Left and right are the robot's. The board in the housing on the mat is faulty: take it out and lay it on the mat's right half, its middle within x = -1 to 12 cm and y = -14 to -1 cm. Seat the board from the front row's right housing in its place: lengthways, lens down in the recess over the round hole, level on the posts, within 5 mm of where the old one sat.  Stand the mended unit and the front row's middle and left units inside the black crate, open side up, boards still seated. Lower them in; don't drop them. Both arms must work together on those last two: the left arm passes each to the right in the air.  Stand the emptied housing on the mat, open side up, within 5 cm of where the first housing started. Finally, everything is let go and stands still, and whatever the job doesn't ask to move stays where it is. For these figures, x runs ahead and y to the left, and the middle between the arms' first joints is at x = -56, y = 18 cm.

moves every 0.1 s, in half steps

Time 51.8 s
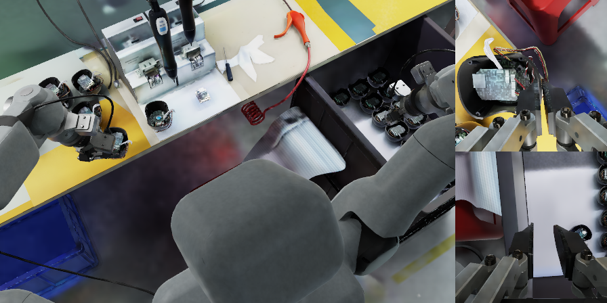C562 R611765412487597523589501546022e604618344 L429755376521597513484516403004e392656281

R425484493500482500500 L580494493e502504508
R424484491500482500500 L580494493e501508510
R423484490500480500500 L583496493
R424484491498480499500 L582498494
R424484491497480501500 L582498494
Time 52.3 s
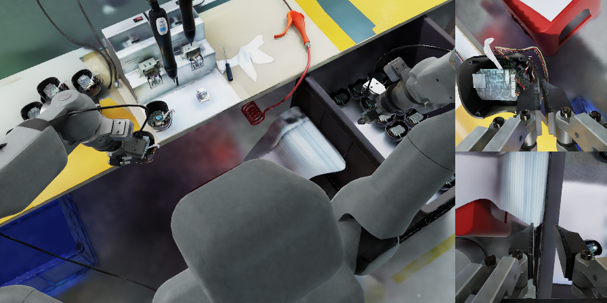C562 R593761410484597520580501560022e598613342 L447755374521597513484516403004e393657284

R426484492499482502500e491488488 L579496495
R427484490500482500500e492488486 L579496495
R423482492500480500500 L579498495e512510530
R423482492500480500500 L581498496e513514533
R427482490500480500500 L580498498
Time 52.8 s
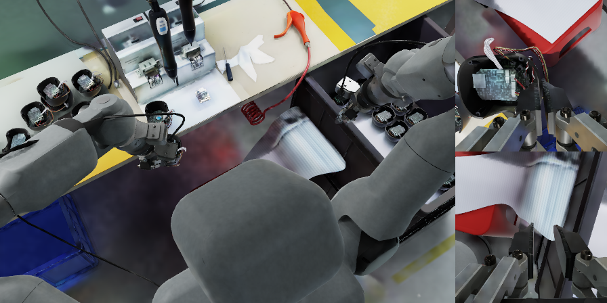C562 R576757408482597517569500572022e595610340 L465756372521597513484516403004e396658291

R428484488500480500500 L582496499
R425484489499480502500 L580498498
R425484489497480501500 L581498496
R427484490498480499500 L579498495
R427484490500480500500e495496497 L578498497
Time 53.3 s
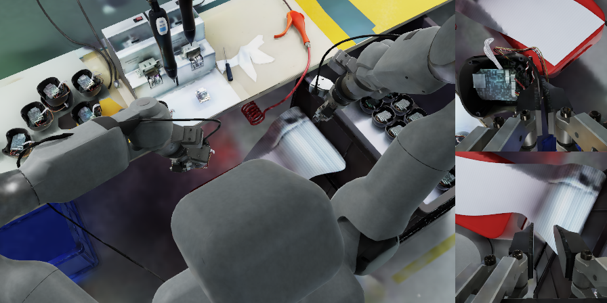C562 R559752405480597513556501583022e590607339 L484757370521597513484516403004e402658300

R426484487500480500500e499498497 L578498497
R424482491500482500500 L578498497e542482543
R424482491500480500500 L578498497e548476542
R425484489500480500500 L571498497
R428484488498480499500 L542498499
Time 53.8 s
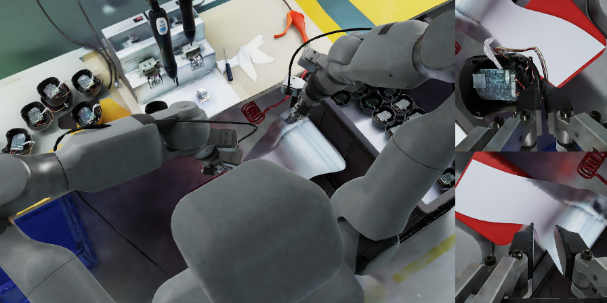C562 R541748403478597509542501591022e587607340 L502757368521597513483516403004e411656310

R427486486497480501500e489502510 L520496502
R429488487500482500500e494504510 L503498506e516466500
R427490483500484500500 L503496506e521456500
R428494477500484500500 L494496506
R430498473500484500500
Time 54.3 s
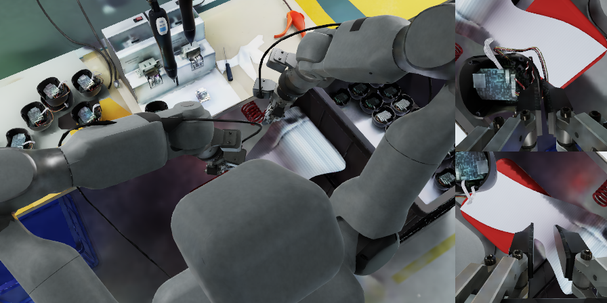C562 R524746398477597506528501596022e583606343 L503757369521597513483517403004e414652311

R458500480500490500500
R464502479500492500500e498504508 Le519462499
R462504478500492500500e498506511 Le522456499
R455504474499490502500 L494500503
R474504485
